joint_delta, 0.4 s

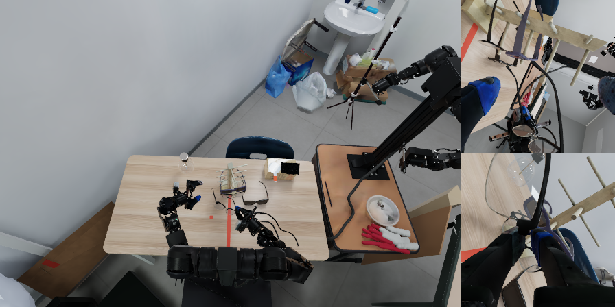R joints 2 43 -47 95 -18 -11 12, 289 -41 180, 72 68 -16, 54 -39 75, 5. L joints -16 -12 -24 87 -73 31 81, 362 141 233, 59 -72 -37, 38 -15 91, 92. Camera -117 7 1362, 53 -1 -85, 3 -100 3

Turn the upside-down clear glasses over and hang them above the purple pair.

R500593510563387472464495 L534479512569513479500501
